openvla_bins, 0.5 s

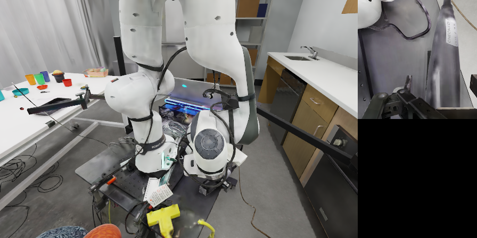R 138 239 669, 20 53 82, 68 53 -51, 80. Camera 588, 0 -86 -51

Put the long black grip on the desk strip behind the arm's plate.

128 128 128 127 128 128 54
